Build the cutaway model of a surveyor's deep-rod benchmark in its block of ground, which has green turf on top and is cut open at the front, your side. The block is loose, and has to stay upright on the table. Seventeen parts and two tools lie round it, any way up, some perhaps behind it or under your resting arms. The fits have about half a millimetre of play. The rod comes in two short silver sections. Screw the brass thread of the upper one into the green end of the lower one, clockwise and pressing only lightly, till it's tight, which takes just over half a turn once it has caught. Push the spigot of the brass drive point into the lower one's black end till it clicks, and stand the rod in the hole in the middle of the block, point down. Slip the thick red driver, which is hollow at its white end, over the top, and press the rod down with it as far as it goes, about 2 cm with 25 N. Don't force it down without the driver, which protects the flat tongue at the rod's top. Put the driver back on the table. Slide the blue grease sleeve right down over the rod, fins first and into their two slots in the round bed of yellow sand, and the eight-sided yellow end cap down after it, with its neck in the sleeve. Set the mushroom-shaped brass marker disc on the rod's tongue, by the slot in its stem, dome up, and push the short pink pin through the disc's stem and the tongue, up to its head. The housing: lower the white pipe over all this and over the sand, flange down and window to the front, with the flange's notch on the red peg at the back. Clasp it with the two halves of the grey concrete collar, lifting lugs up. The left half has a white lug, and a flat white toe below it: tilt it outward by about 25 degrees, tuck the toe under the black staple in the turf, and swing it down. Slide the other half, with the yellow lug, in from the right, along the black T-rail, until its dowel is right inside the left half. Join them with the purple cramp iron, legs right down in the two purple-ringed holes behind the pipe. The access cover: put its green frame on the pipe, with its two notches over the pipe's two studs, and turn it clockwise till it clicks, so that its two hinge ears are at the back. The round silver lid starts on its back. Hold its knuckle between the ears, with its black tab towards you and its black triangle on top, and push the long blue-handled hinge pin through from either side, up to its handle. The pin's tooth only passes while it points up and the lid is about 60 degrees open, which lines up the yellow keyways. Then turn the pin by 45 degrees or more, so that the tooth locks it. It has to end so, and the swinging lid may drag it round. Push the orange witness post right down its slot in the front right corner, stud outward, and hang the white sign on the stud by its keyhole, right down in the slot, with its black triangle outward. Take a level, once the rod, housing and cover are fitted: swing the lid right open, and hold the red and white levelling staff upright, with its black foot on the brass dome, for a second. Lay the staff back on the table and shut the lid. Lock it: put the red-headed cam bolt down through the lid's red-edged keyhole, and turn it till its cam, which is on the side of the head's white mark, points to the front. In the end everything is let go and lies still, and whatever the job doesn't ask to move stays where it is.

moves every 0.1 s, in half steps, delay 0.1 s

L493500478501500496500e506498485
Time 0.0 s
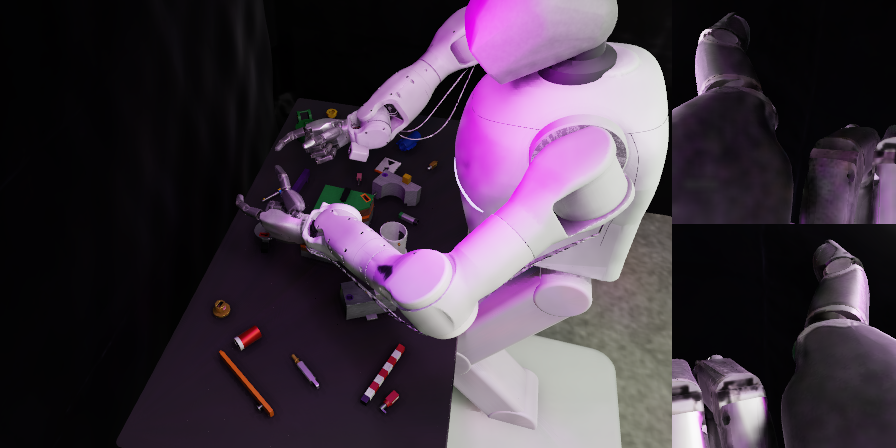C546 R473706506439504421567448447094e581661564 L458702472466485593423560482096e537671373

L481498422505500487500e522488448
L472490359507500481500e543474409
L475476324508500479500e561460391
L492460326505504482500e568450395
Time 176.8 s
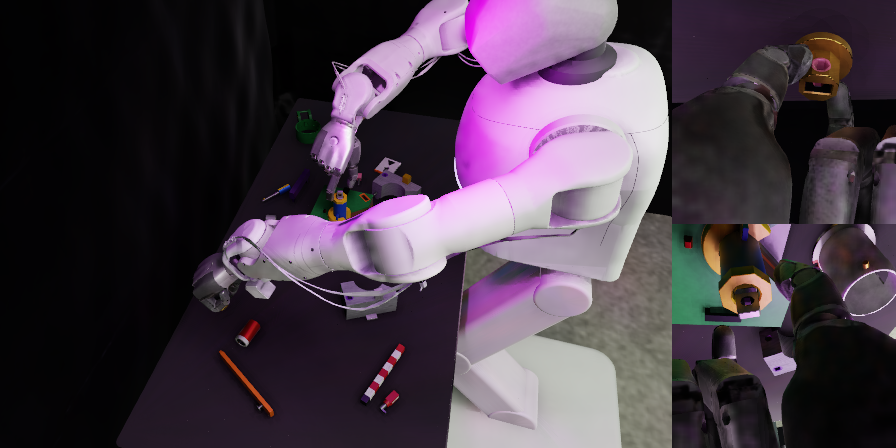C546 R500711478500600503573498568047e566650556 L434738419497600502406498466021e524651385

hold
hold
R488470519496506500500e510490512
R466390562485522505500e536464541
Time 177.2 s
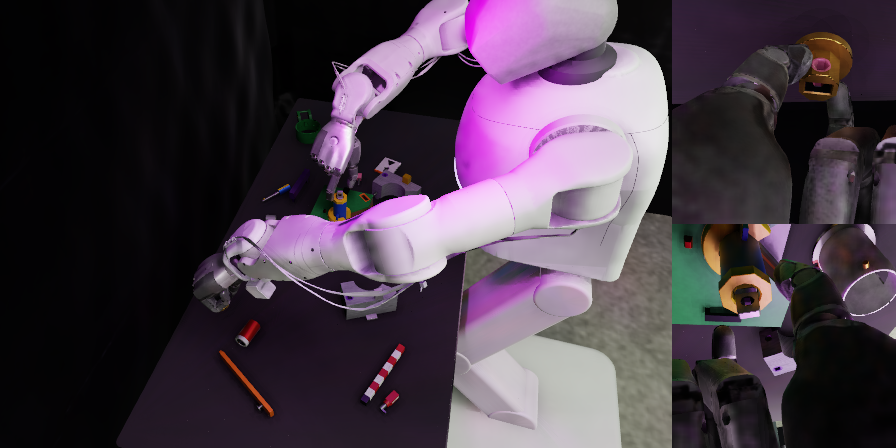C546 R499710479500600502573499568047e567648558 L434738419498600501406498466021e524651385

R454304609474536512500e566440568
R468258629469538518500e587432574
R497272614471530519500e589442559
R512346575482518514500e564466535
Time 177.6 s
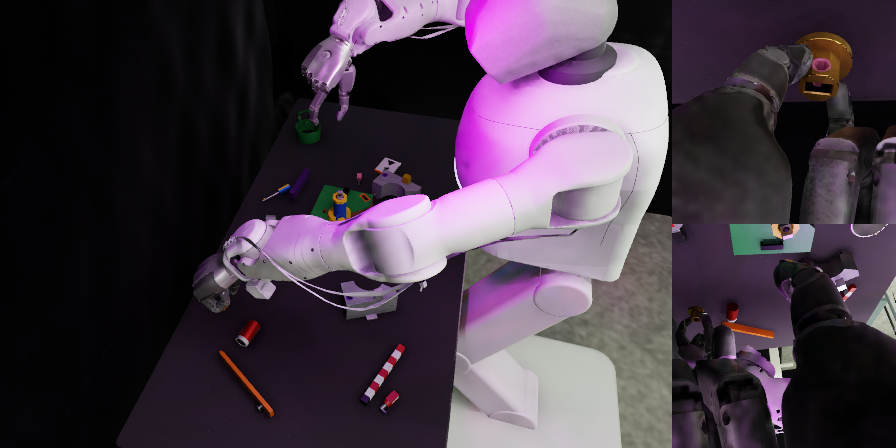C546 R493669500488598484586518547047e579638569 L434738419498600501406498466021e524651385

R509440531493506506500e525488512
R502492505
hold
hold
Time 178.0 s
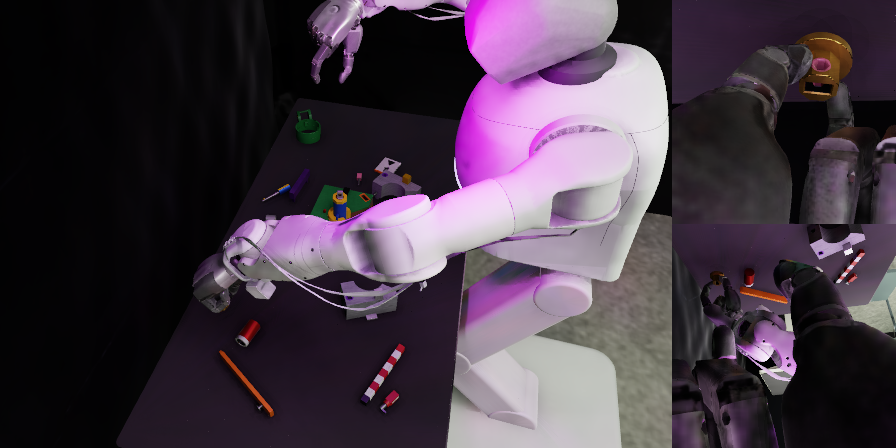C546 R494655507483596479588525542047e586635573 L434738419498600501406498466021e524651385

hold
L501496515502506501490e500500500
L507484554511522504490e501498492
L521464607520542510490e505496482
L536436647528558515490e505492476
L556402673535572522490e506492472
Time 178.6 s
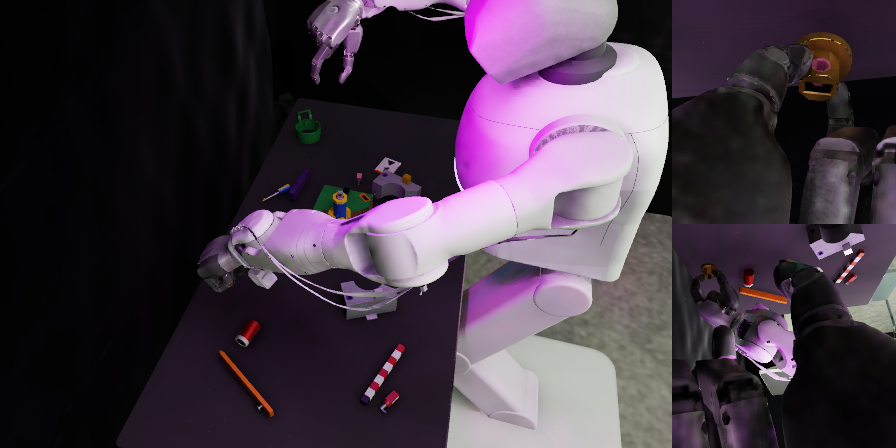C546 R494655507483596479587524542047e586635573 L438732436494599513401496488021e524650382

L578370677535582531490e508490467
L600346664533586536490e511490466
L617336637529584541490e511490466
L622346600524578543490e512490468
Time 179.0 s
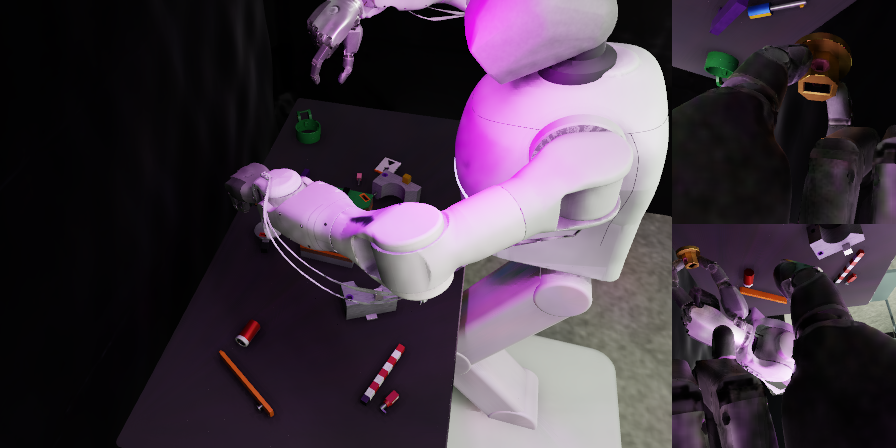C546 R494655507483596479587524542047e586635573 L457703473489590543416469544021e526648376

L614370567518566541490e510492474
L592402539511548532490e508494479
L555444519505528521490e505496487
L519480505501510509490e502498494
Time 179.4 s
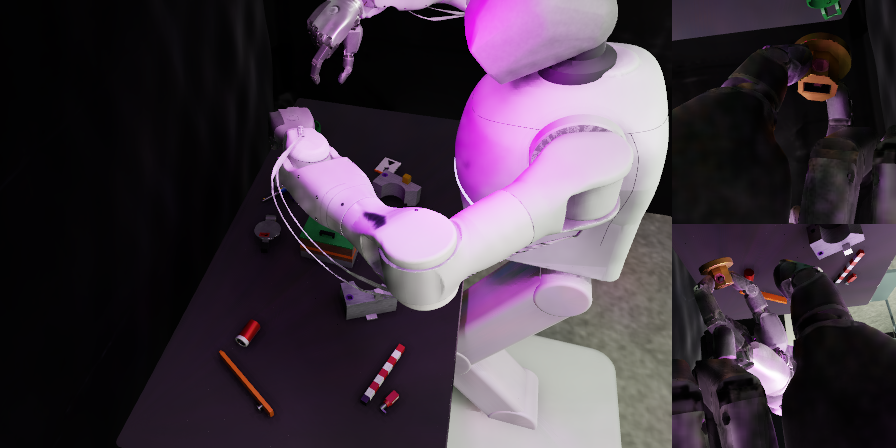C546 R494655507483596479587524542047e586635573 L478679486489581558452444568021e528646371

L503498499
hold
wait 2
R496502500497502497500e494500498
R485508499490504488500e482502491
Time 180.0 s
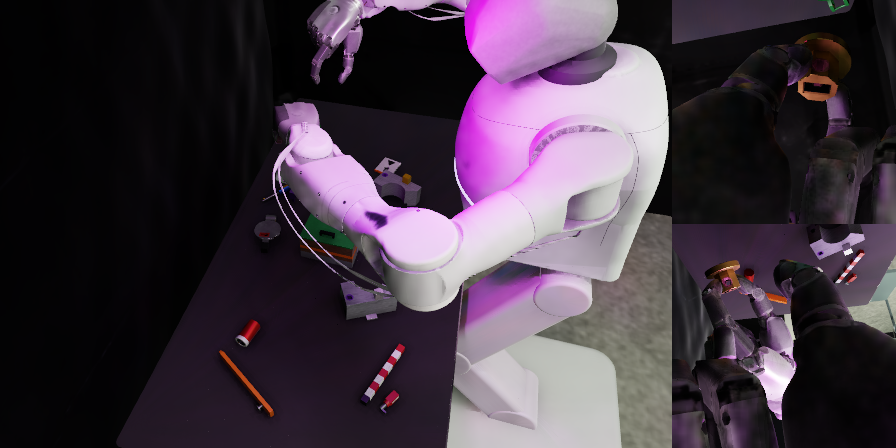C546 R494655507484596478588524542047e585635572 L480677486488580559455443569021e528646370

R470514495481506478500e466506483
R460520493473508468500e454508474
R454522491470510465500e448510469
R451522488468512466500e447510465
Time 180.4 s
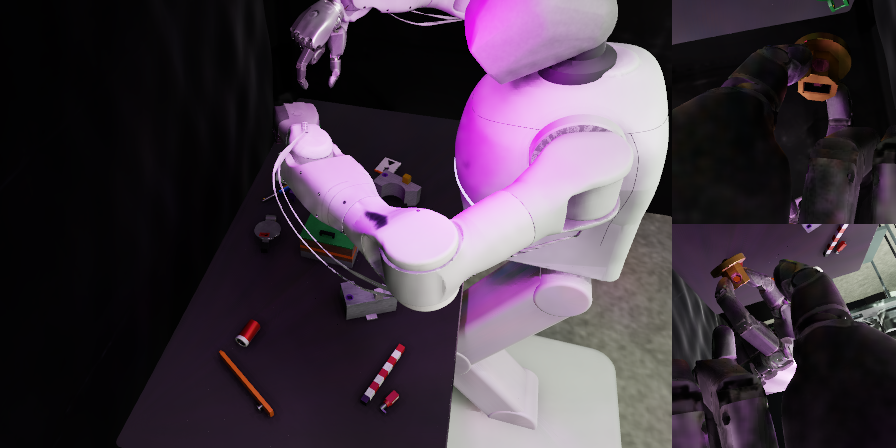C546 R487659506499593464593514533048e578636568 L480677486488580559456443569021e528646370

R453520484467512468500e450510464
R460516487472510472500e456510464
R470512489478506479500e466508470
R481508493488504487500e479504481
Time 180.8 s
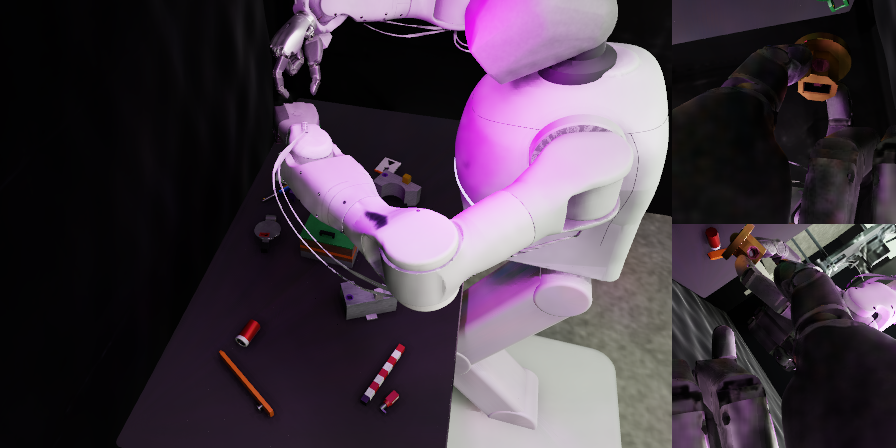C546 R477662504515581443597499524048e569638562 L480677486488580559456443569021e528646370

R493502495496502494500e492502493
hold
hold
hold
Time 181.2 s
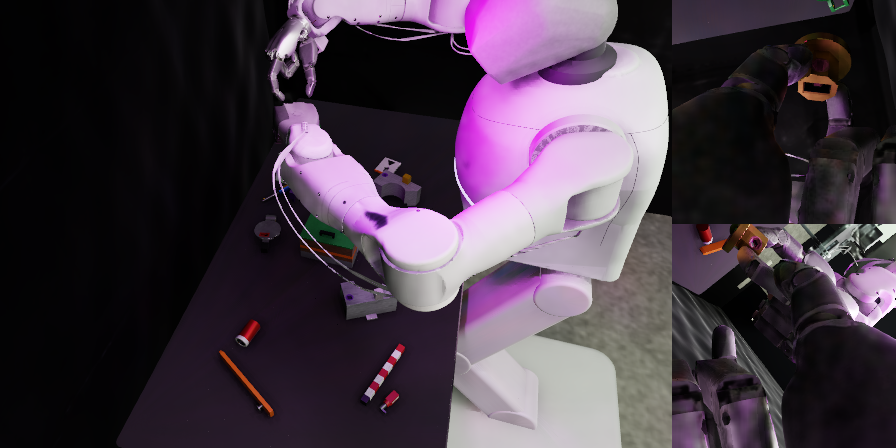C546 R476663503517578440597496523048e567640559 L480677486488580559456443569021e528646370

hold
R503522486e502512501
R512560457e504534500
R515564450e504538500
R509532476e503518499
R501504496
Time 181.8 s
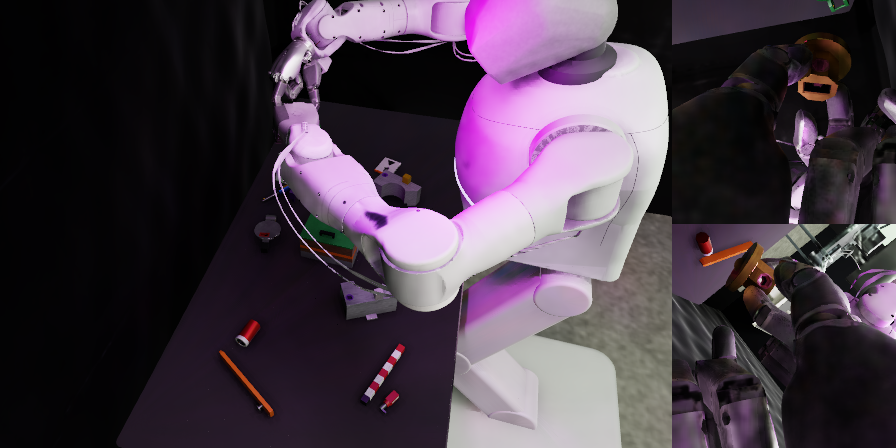C546 R478673496518578440597496523048e567644559 L480677486488580559456443569021e528646370

hold
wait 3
R501506496499500502506
R501512492499500504506
R504516491
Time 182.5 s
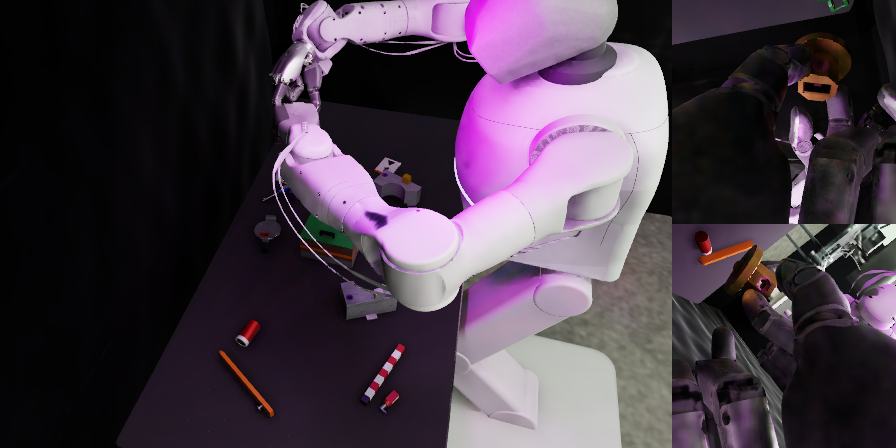C546 R478673495517578440597497523051e568645559 L480677486488580559456443569021e528646370

R504514491
R503512493499502502500
R502510494
R501508496
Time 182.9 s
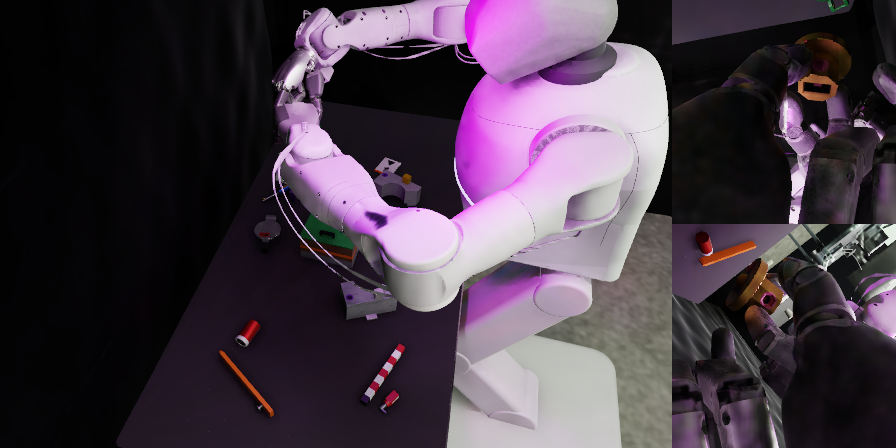C546 R479676493515578439597498522052e568646560 L480677486488580559456443569021e528646370

R502506494
R502506494
R500506494
R500508494
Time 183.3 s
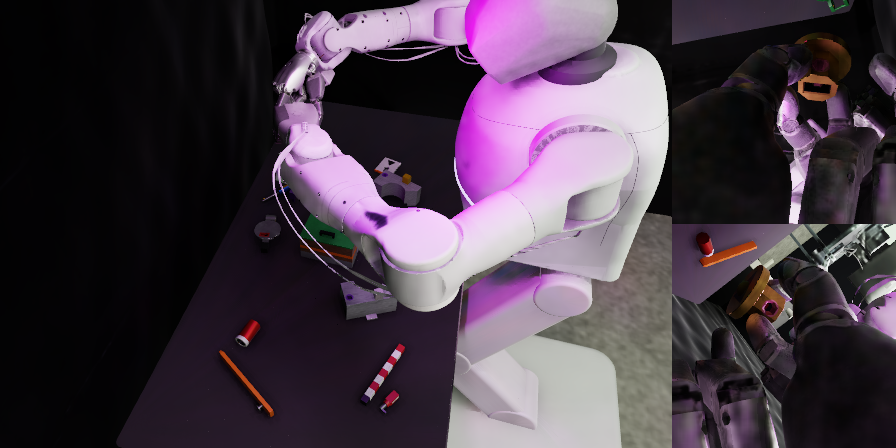C546 R479678492515578439598498522052e568647560 L480677486488580558456443569021e528646370

R502506494
R501506496
R500506496
R501506496
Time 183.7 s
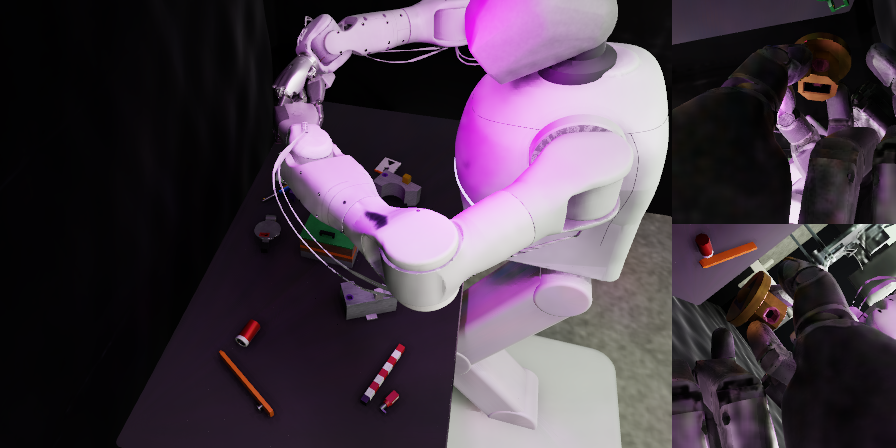C546 R479679491515578439597498522052e568648560 L480677486488580558456443569021e528646370

R501506496
R501506496
R500506496
R500506496
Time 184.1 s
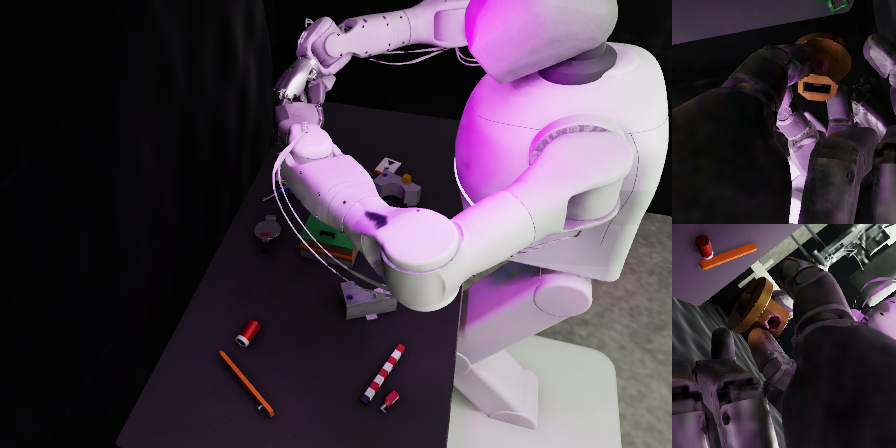C546 R479680490515578439597498522052e568648559 L480677486488580558456443569021e528646370

R501504496499500502487
R501504498499500502487
R500504500500500500460
R500502500500500500460
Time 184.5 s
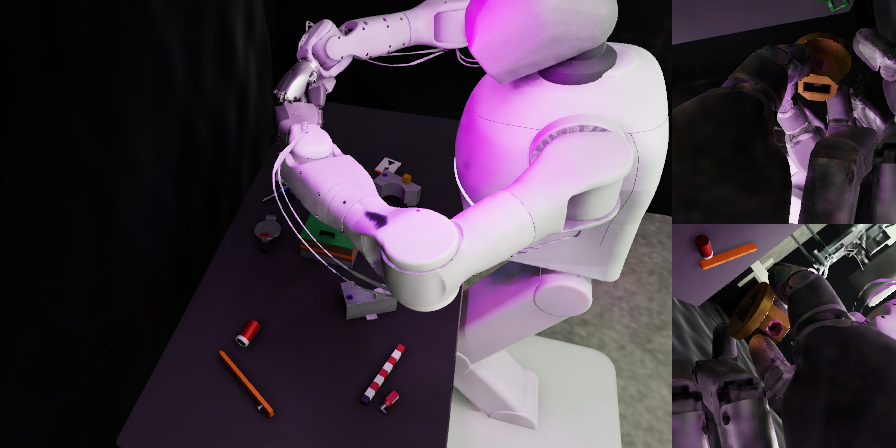C546 R480681489515578439597499522039e568649559 L480677486488580558455443569021e528646370

R500500500500500500466
R500500500500500500466
R500500500500500500466
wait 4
L500500500500500500514
L500500500500500500506
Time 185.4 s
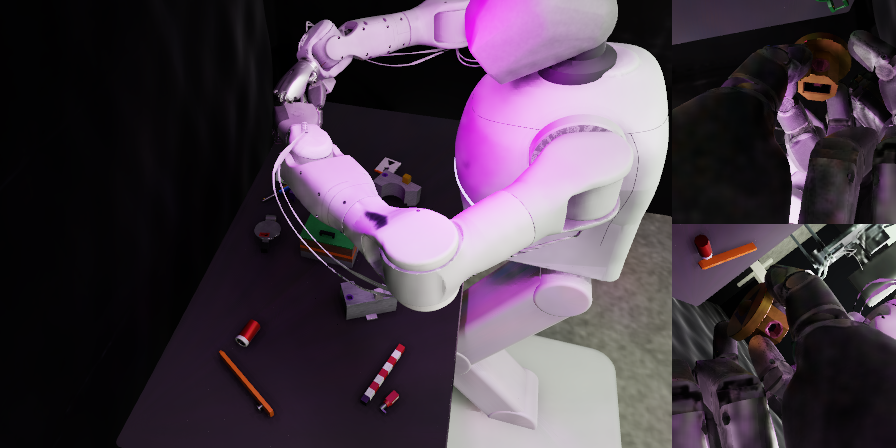C546 R480681489515578439597499522037e568649559 L480677486488580558455443569021e528646370

L502500501500500500517
L500498500500500500512
L500498500500500500507
hold
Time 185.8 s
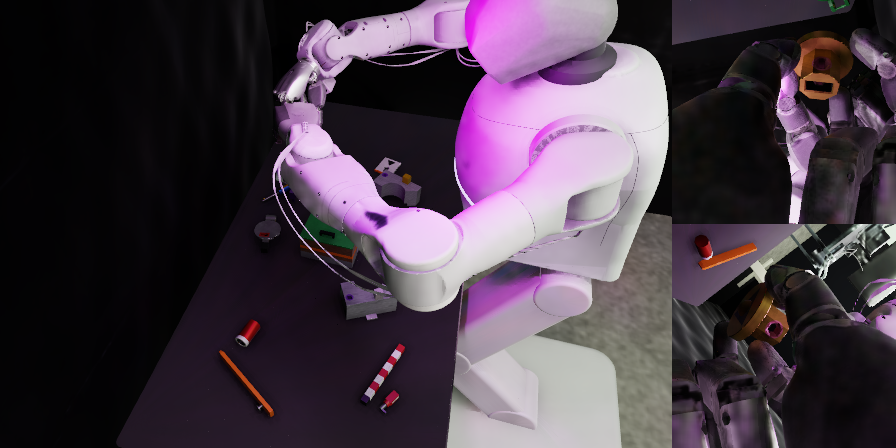C546 R480681489515578439597499522037e568649559 L480677486488580558456443569034e528646370

L509492499
L517484496
L519480496
L519478496
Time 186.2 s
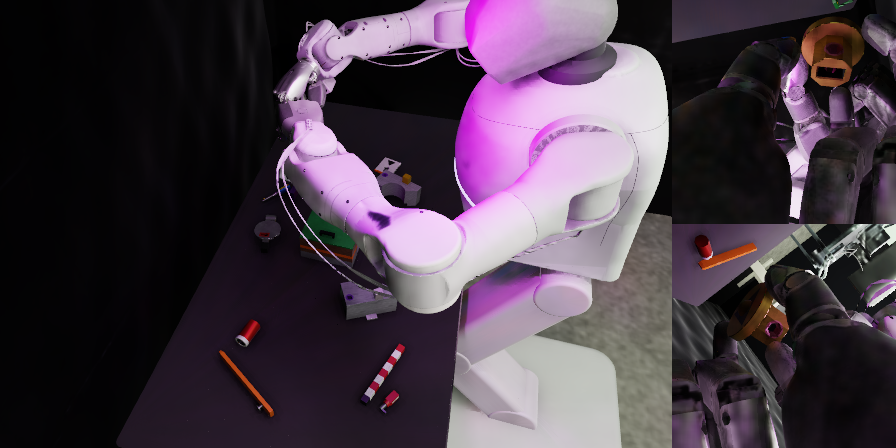C546 R480681489515578439597499522037e568649559 L482675486488580558456443569034e529645369

L519478496
L519480496
L516484498
L507480498
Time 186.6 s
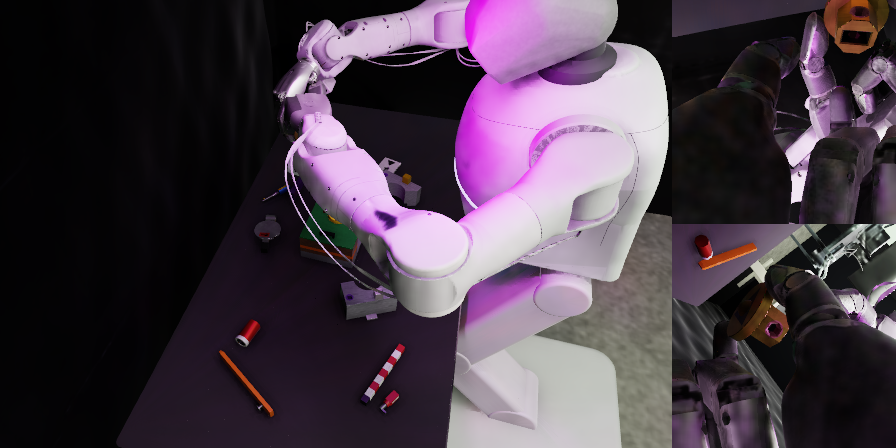C546 R480681489515578439597499522037e568649559 L486671485488580558456443569034e530644366

L501474498
L498470499
L500470500
L502472501
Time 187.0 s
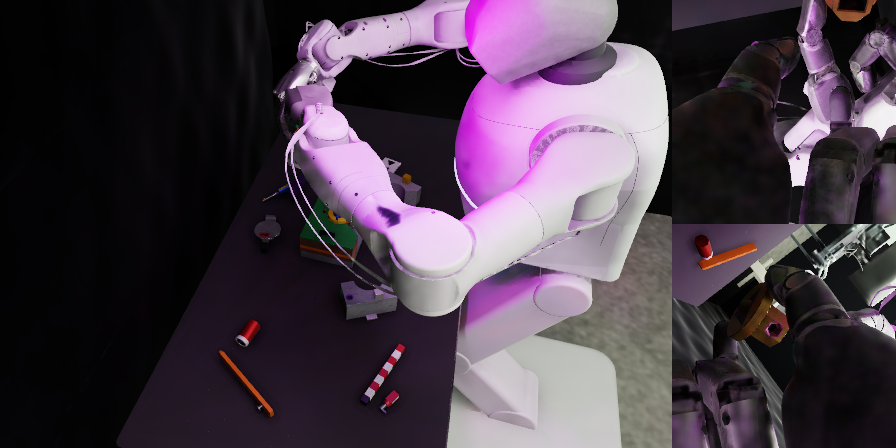C546 R480681489515578439597499522037e568649559 L487666485488580558455443569034e530642365

L500472500
L500472500
L500476500
L502476501500500500505
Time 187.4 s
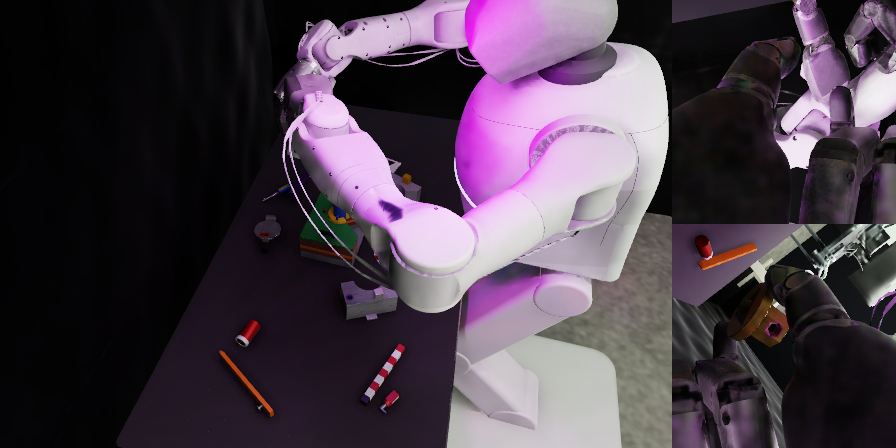C546 R480681489515578439597499522037e568649559 L487660485488580558455443569034e530640365

L502472501500500500505
L500470500
L500470500
L500472500
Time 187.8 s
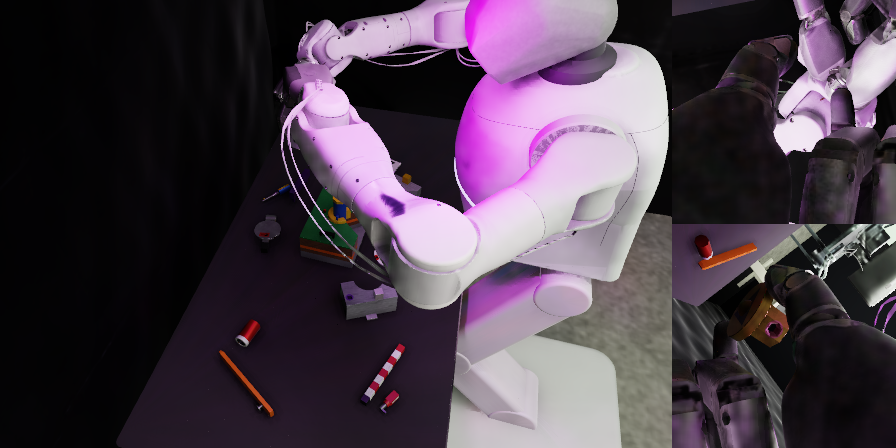C546 R480681489515578439597499522037e568649559 L487654485488580558455443569038e530638365

L502476501
L502486501
L502496501
hold
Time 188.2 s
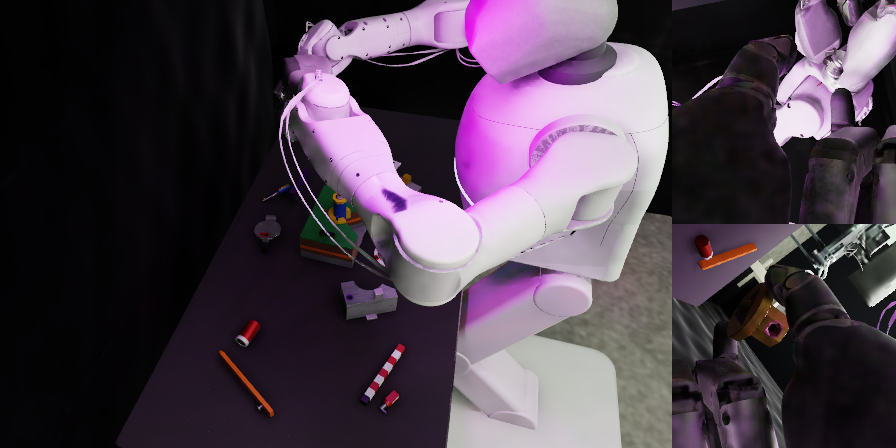C546 R480681489515578439597499522037e568649559 L487650485488580558455443569038e530637365

hold
L500522489494500493500e501500496
L499576457478498474500e507500488
L507632415458494452500e516498476
L523654383450492440500e520498469
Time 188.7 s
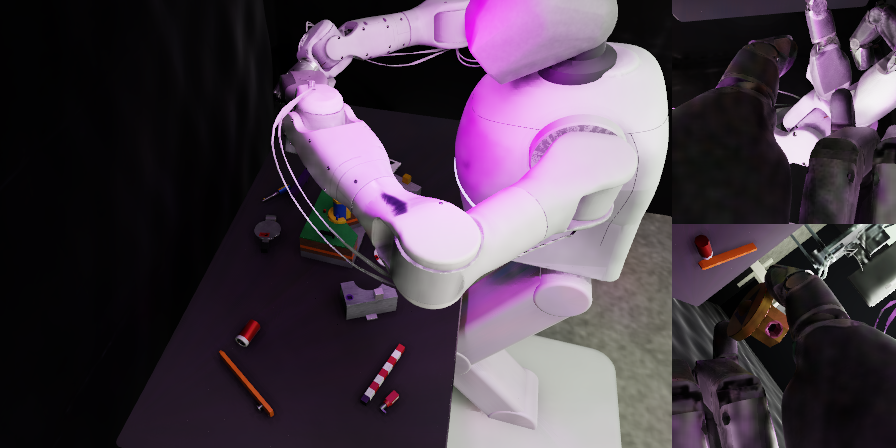C546 R480681489515578439597499522037e568649559 L487662478500588548448459575038e531637364

L540638374451492437500e523498468
L546602389462492443500e519498473
L533558429478494462500e513498482
L513520473493498485500e505498493
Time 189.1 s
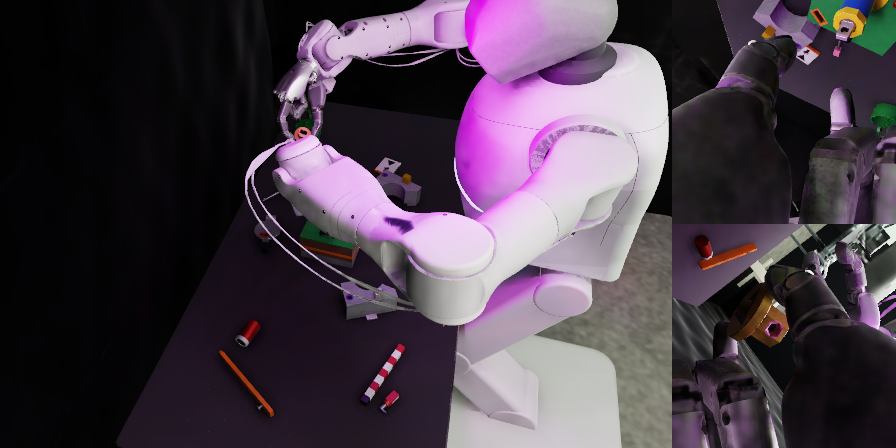C546 R480681489515578439597499522037e568649559 L495687455537591520436508577038e535636358

L504502495
hold
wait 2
R500496496497500501490e500500500
R498486484491502501490e501504498
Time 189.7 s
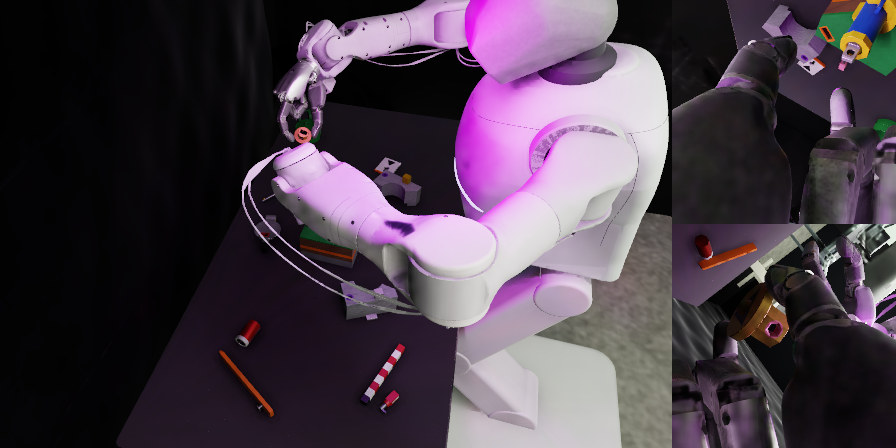C546 R480681489515577438598499522037e568649559 L496689453540590519437512576038e535636357

R497470469480504501490e501510498
R495454457471506502490e501514496
R495440451463510501490e503518497
R494428448456514498490e503522497
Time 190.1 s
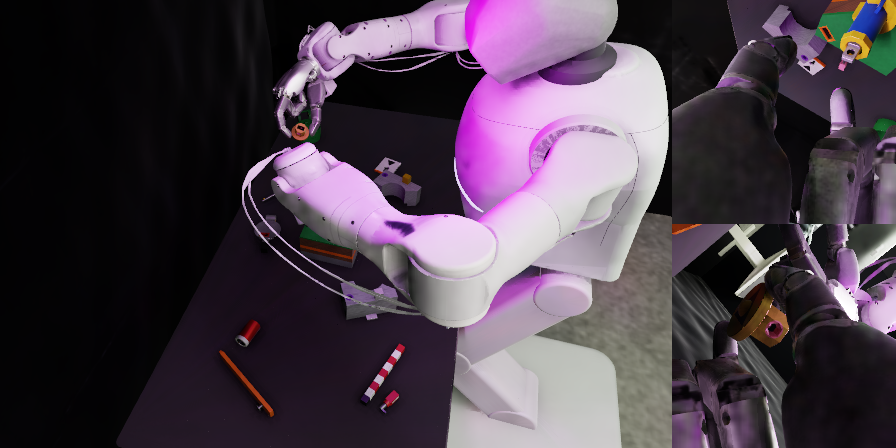C546 R479673482511566426598504518037e569651559 L496689453540590519437512576038e535636357

R492420454451516494490e504524495
R492412460446516490490e505526493
R492408471443518487490e507528494
R491410484441520480490e508530495
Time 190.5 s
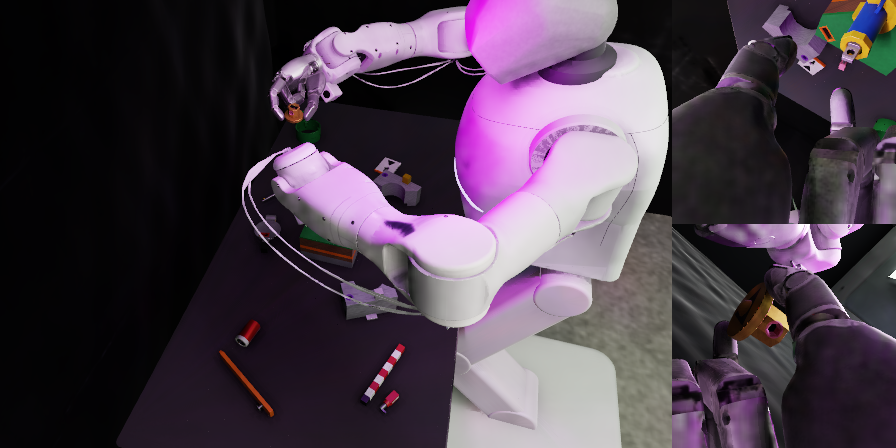C546 R477652472502527404600501502037e570657557 L496689453540590519437512576038e535636357

R488416498440520473490e509530493
R489426506442518467490e509530493
R491438514445514464490e512530492
R490452520446512462490e512530492
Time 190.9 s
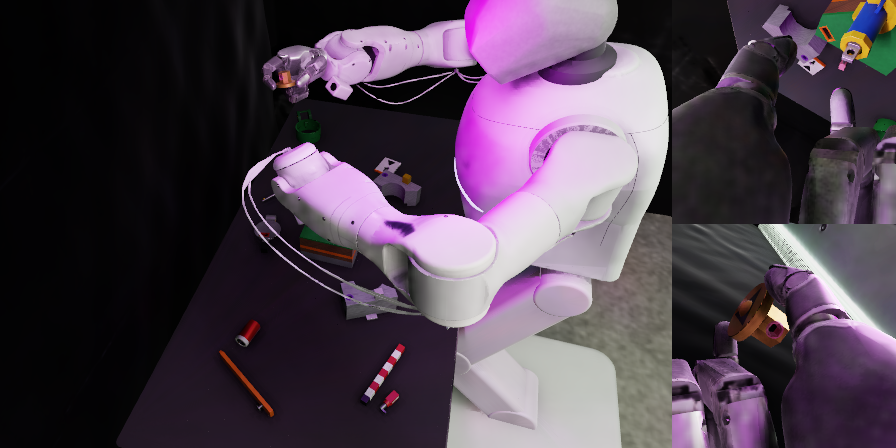C546 R474636473490484402597476494037e572664556 L496689453540590519437512576038e535636357

R494466521449508459490e512528492
R497476518456504459490e511526494
R501484515459500461490e511524494
R504492512465498463490e511520494
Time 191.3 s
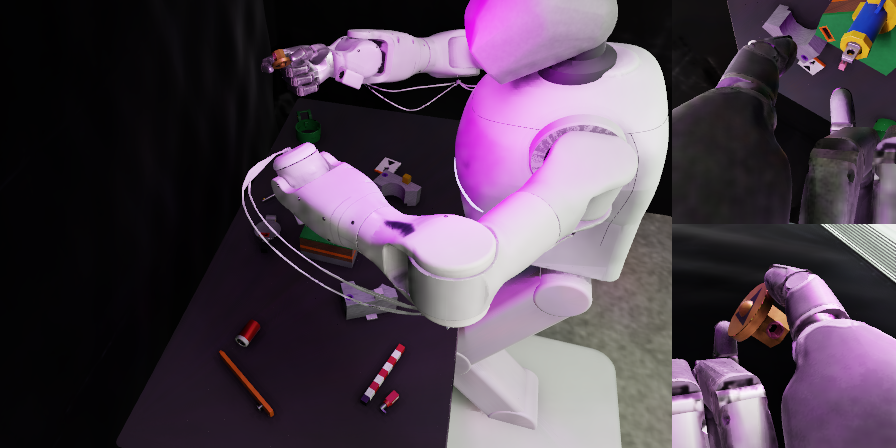C546 R474630477478458412586450502037e574669555 L496689453540590519437512576038e535636357

R505498508472496468490e510518495
R504500506478496474490e508514495
R503500503484498481490e506510496
R504500501491498490490e503506499
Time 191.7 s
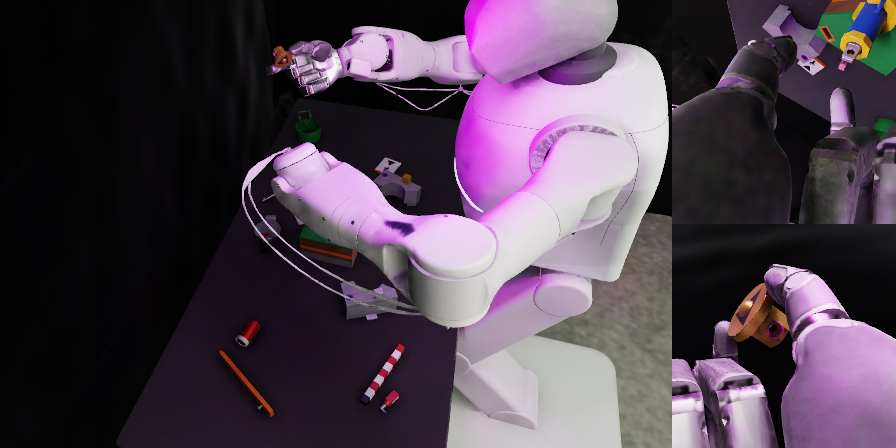C546 R474629478469448421573434515037e576672554 L496689453540590519437512576038e535636357

Re502502501
hold
hold
hold
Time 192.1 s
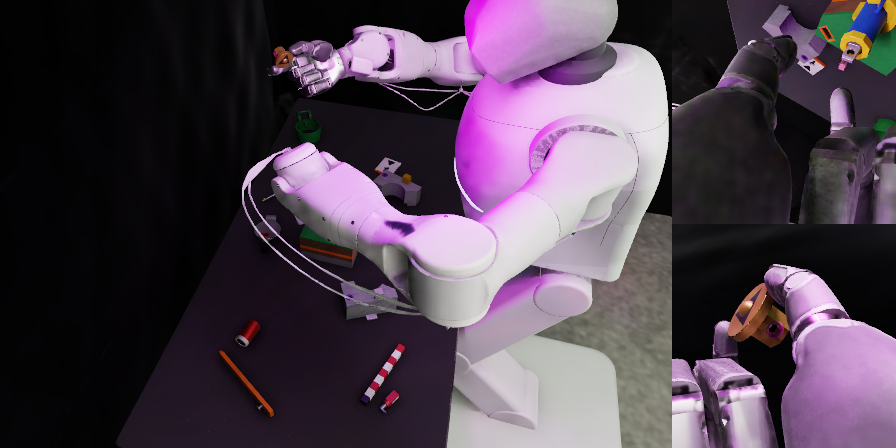C546 R475629479468446422571432518037e577673553 L496689453540590519437512576038e535636357

hold
R500504500497500497490e503502499
R499520502491498490490e506510496
R499540504483496478490e514520492
R500558504473494468490e521530489
R502576505466494461490e528536487
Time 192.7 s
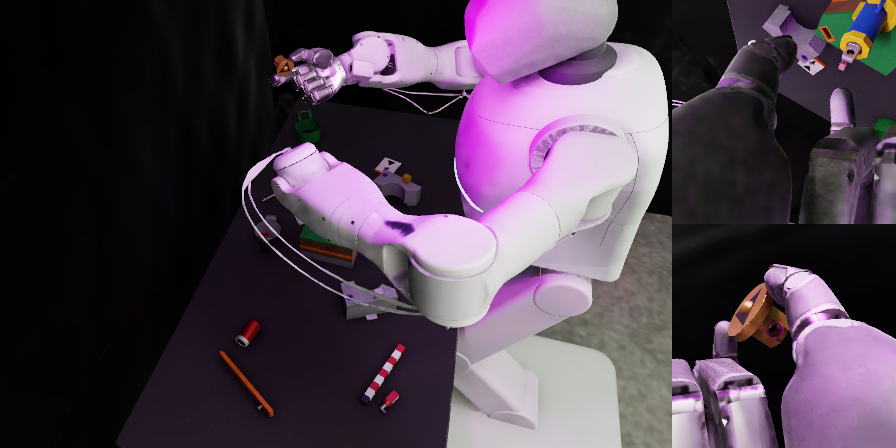C546 R475635479463443427562426527037e579676552 L496689453540590519437512576038e535636357

R505592504460492453490e536542484
R511602504455492449490e541546482
R519610501452492445490e548546480
R527614497449492442490e553544478
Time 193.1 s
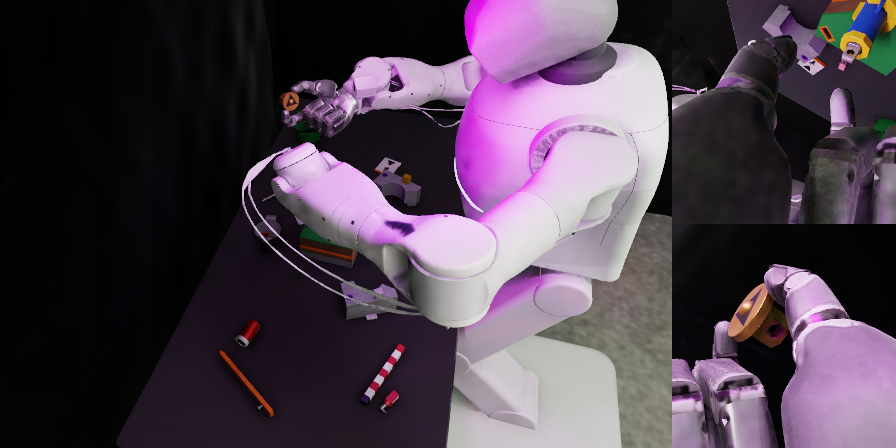C546 R477655480445438443532422554037e587685549 L496689453540590519437512576038e535636357

R536614496447490441490e559542475
R543610495447490441490e563540475
R549604491447492443490e563534475
R551594490447494448490e563528475
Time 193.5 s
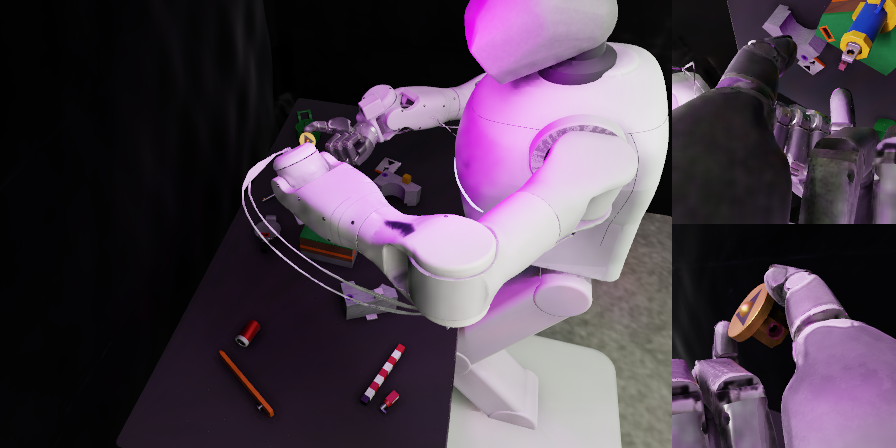C546 R485679479423449462496444583037e600693544 L496689453540590519437512576038e535636357

R551584490452496452490e561522476
R550570491456496458490e555518478
R545558494460496463490e550512481
R539544493468498473490e541508483
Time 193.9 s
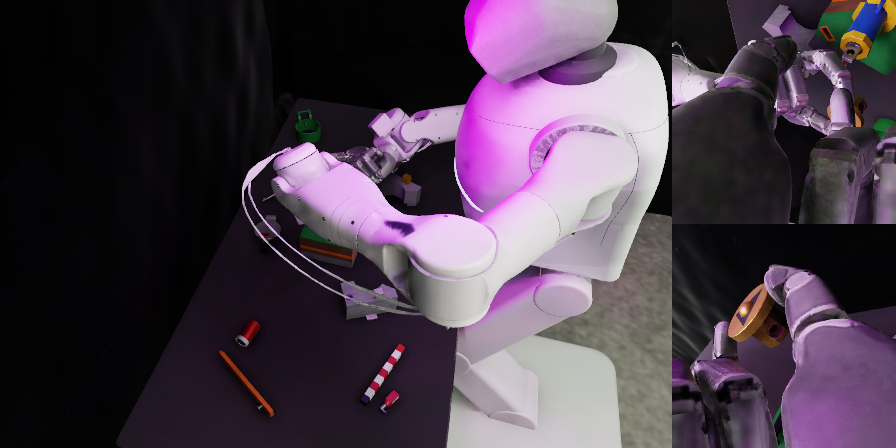C546 R495696478409467475480481596037e612698539 L496689453540590519437512576038e535636357

R528530494476498480490e530506488
R517516496485498488490e517502494
R506506500495500496490e507500498
hold
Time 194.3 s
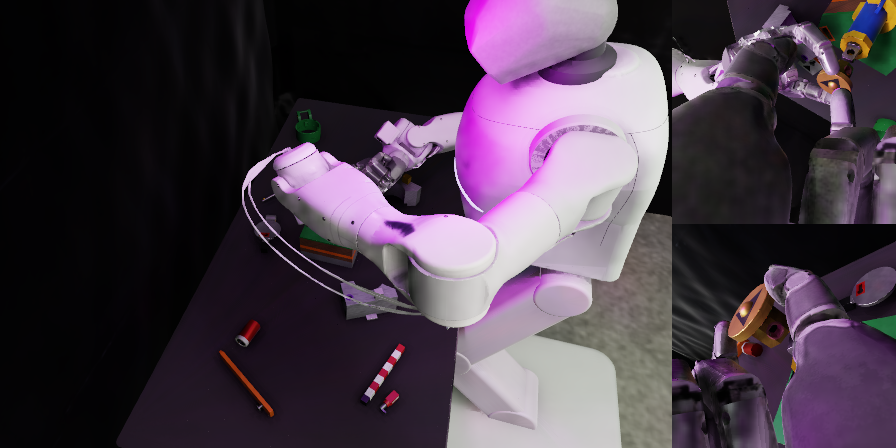C546 R500702477406475478478499597037e618699537 L496689453540590519437512576038e535636357

hold
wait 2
R500506500499498502490
R500510500499498504490
R500508500
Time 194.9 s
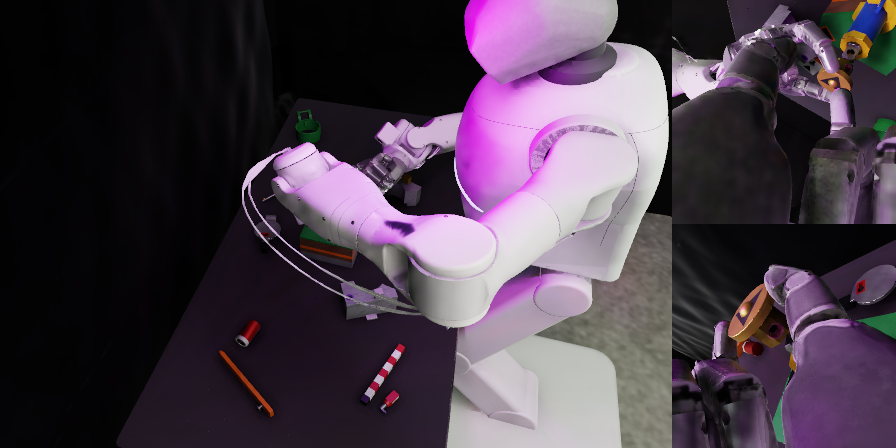C546 R500703477406474478477499597037e618699537 L496689453540590519437512576038e535636357

R500508500
R500508500
R500506500e492494514
R500506500e492492516
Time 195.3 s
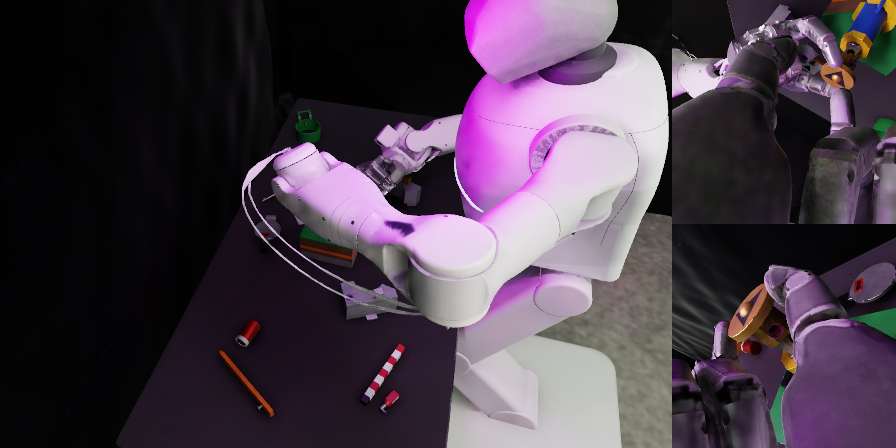C546 R500704477406473478477500597037e618699538 L496689453540590519437512576038e535636357

R500508500
R500508500
R500510500
R503514499
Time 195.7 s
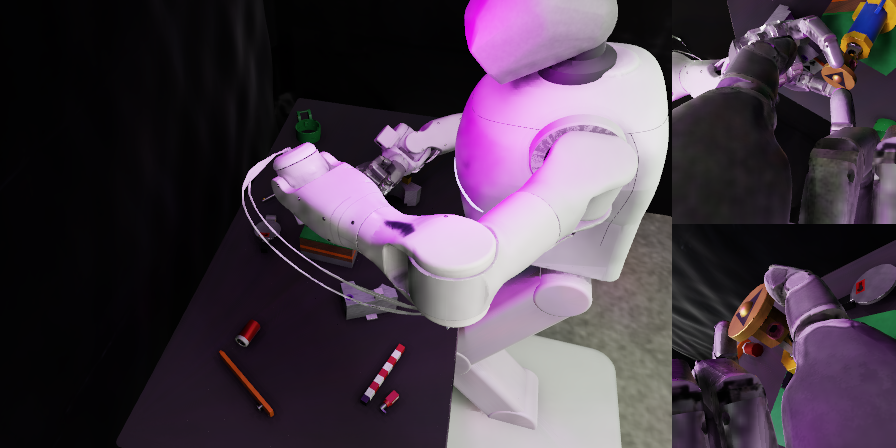C546 R500704477407472478477500597037e616698539 L496689453540590519437512576038e535636357

R503516499
R500518500e493494512
R500518500e492492514
R502520501
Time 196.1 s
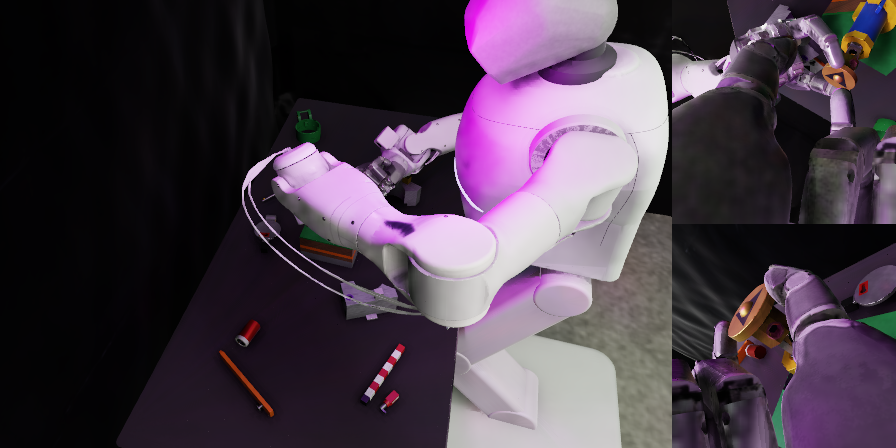C546 R500704477407471478477501597037e616698540 L496689453540590519437512576038e535636357

R502522501
R503524499
R503526499504498495490
R504528500506498496490
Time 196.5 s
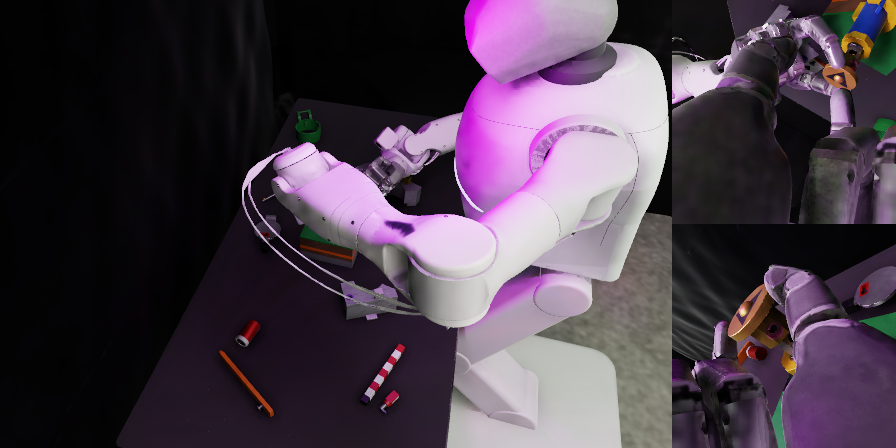C546 R500704477407470478477502597036e615697541 L496689453540590519437512576038e535636357

R504526500506500496490
R503526499507500494490e496494509
R503526499507500494490e496494509
R504526501507500494490
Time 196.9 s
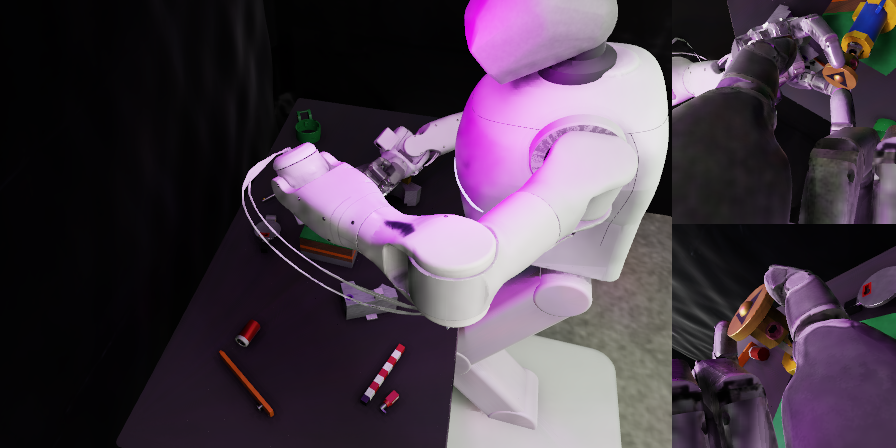C546 R500704477407469478477502597036e614697542 L496689453540590519437512576038e535636357

R504526501507500494490
R504526501507498494490
R504526500507498494490
R503526499507500494490
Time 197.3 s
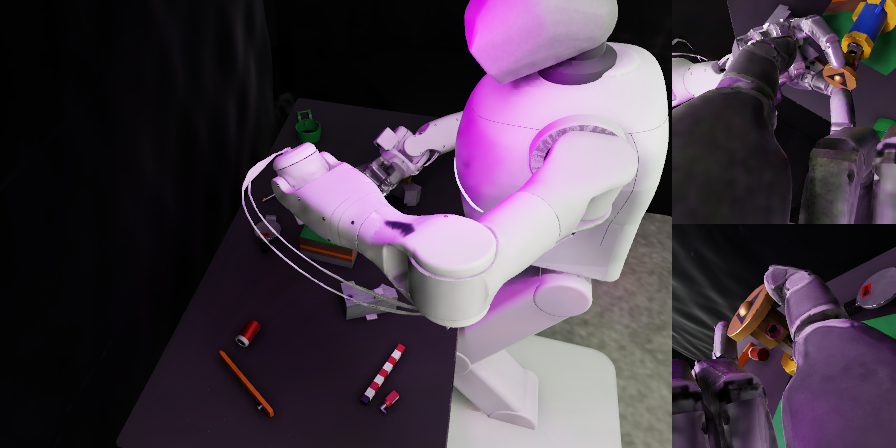C546 R500704477408469478476502597036e614696542 L496689453540589519437512576038e535636357

R503526499507500494490
R504526500507500494490
R504526500507500494490
R503526499507500494490
R503526499507500494490
R504518500506500496490
R504508500504500500490
R504502500504500501490
R504498500501500503490
hold
